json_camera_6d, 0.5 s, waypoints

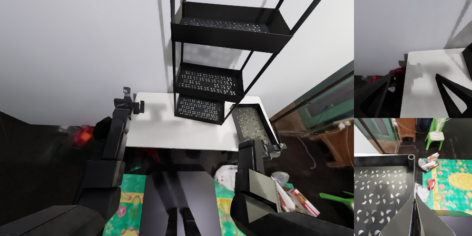R 495 198 641, 70 33 64, 4 87 -49, 3. L -252 -93 638, -10 -48 87, 99 6 15, 99. Base. Camera 685, 0 -50 -87
{"right": {"position": [0.495, 0.198, 0.641], "rotation": [0.716, -0.371, -0.592, 0.042, 0.869, -0.493], "gripper": 0.003}, "left": {"position": [-0.252, -0.093, 0.638], "rotation": [0.128, -0.875, -0.466, 0.987, 0.065, 0.149], "gripper": 0.099}, "base": [0.000, 0.000, 0.000]}

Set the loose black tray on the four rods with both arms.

{"right": {"position": [0.495, 0.196, 0.642], "rotation": [0.714, -0.384, -0.586, 0.058, 0.866, -0.497], "gripper": 0.000}, "left": {"position": [-0.253, -0.092, 0.638], "rotation": [0.128, -0.875, -0.466, 0.987, 0.064, 0.149], "gripper": 0.099}, "base": [0.000, 0.000, 0.000]}
